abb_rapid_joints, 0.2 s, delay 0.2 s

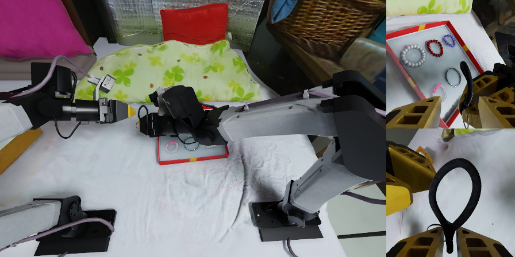R joints 58 98 57 15 -8 40, 245 125 167, 36 83 -42, 54 -55 -63, 9. L joints -3 65 44 -28 53 -3, 268 165 200, 36 -81 -46, -51 -59 63, 32. Camera -75 -1 556, 61 -6 -79, -5 -100 3
T_ROB_R: MoveAbsJ [57.8,98.1,57.3,15.4,-7.9,39.9], vmax, fine, tool0;
T_ROB_R: g_MoveTo 9.2;
T_ROB_L: MoveAbsJ [-2.8,64.8,43.8,-27.8,53.0,-3.1], vmax, fine, tool0;
T_ROB_L: g_MoveTo 32.1;

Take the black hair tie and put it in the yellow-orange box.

T_ROB_R: MoveAbsJ [57.3,99.1,55.4,16.0,-7.8,39.8], vmax, fine, tool0;
T_ROB_R: g_MoveTo 0.0;
T_ROB_L: MoveAbsJ [-2.7,64.3,43.6,-27.8,53.8,-3.4], vmax, fine, tool0;
T_ROB_L: g_MoveTo 33.1;
